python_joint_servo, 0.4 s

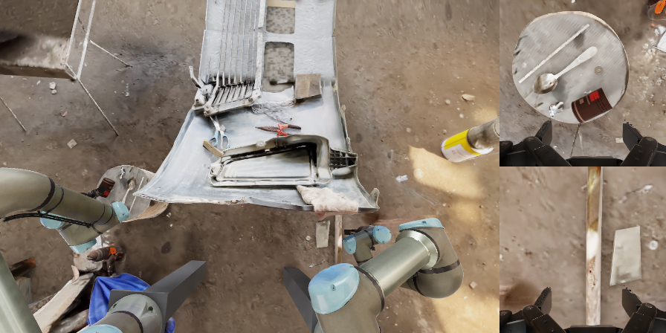R joints 23 31 69 -190 -90 -67, 275 -593 210, -1 0 -100, 0 100 0, 87. L joints 126 -5 106 -213 -96 -1, 371 681 524, 34 14 -93, -58 81 -9, 88. Camera 286 -15 1715, 21 1 -98, 7 -100 0
right.servo_j([0.396, 0.537, 1.200, -3.318, -1.577, -1.161])
right.gripper.move(0.087)
left.servo_j([2.193, -0.094, 1.855, -3.711, -1.670, -0.014])
left.gripper.move(0.088)

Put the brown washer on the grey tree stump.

right.gripper.move(0.088)
left.servo_j([2.195, -0.095, 1.852, -3.711, -1.670, -0.013])
